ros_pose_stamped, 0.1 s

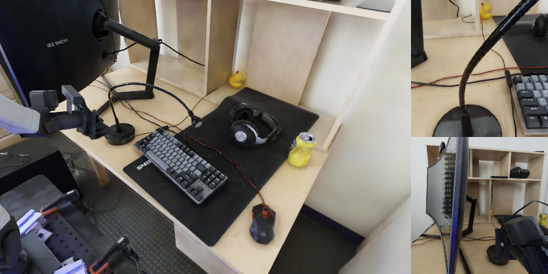R 409 214 90, 94 -15 -30, -16 -99 -1, 74. Camera 90 -447 608, 63 43 -65, 59 -81 4
pose: {position: {x: 0.4089, y: 0.2136, z: 0.0899}, orientation: {x: 0.805, y: -0.068, z: 0.588, w: 0.046}}
gripper: {position: 0.0740}

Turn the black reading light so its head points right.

pose: {position: {x: 0.3858, y: 0.2092, z: 0.0946}, orientation: {x: 0.814, y: -0.030, z: 0.579, w: 0.032}}
gripper: {position: 0.0737}
